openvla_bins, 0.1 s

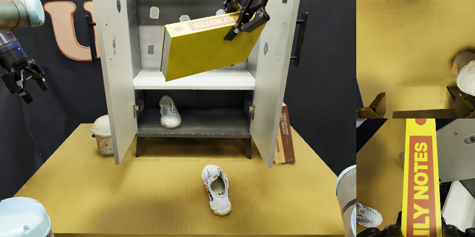R 119 -219 615, -48 57 67, -39 -82 42, 40. L -449 -73 809, 36 82 44, 6 -49 87, 87. Camera 591, -2 -92 -40

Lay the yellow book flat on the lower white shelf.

123 130 145 135 137 139 1 128 128 128 128 128 128 255
